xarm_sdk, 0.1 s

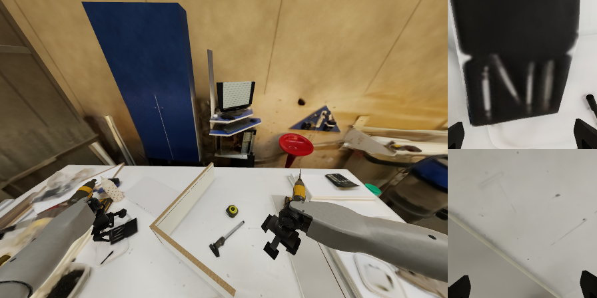R 366 -166 204, 0 0 -100, 71 71 0, 88. L 446 678 48, -15 -10 -98, -82 -54 18, 89. Base. Camera 153 59 821, 82 0 -58, 0 -100 0
right.set_servo_cartesian([365.9, -166.1, 203.5, 179.8, -0.2, 135.1])
right.set_gripper_position(835)
left.set_servo_cartesian([446.3, 678.1, 48.0, 169.5, 0.2, -56.5])
left.set_gripper_position(841)
base.move(0.0, 0.0, 0.0)

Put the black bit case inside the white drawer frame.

right.set_servo_cartesian([366.4, -165.8, 204.2, 179.8, -0.2, 135.1])
right.set_gripper_position(846)
left.set_servo_cartesian([446.5, 678.6, 48.4, 169.5, 0.2, -56.5])
